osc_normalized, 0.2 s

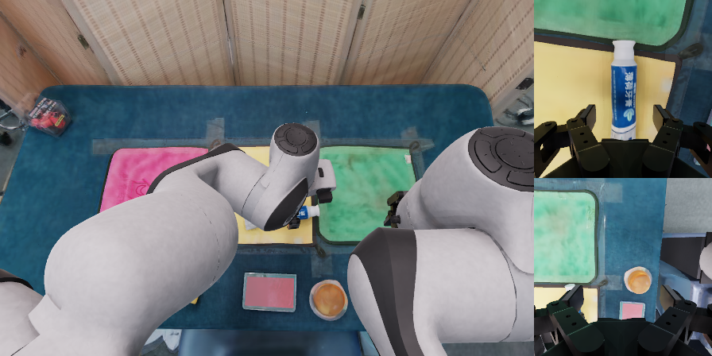R 330 -251 289, -2 -3 -100, -100 -2 2, 85. L 480 -82 73, -1 0 -100, -99 -12 1, 65. Camera 210 -47 859, 41 2 -91, 0 -100 -2

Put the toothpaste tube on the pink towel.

[0.000, 0.000, 0.000, 0.000, 0.000, 0.000, -1.00, -0.012, -0.004, -0.136, -0.002, -0.003, -0.012, -0.52]
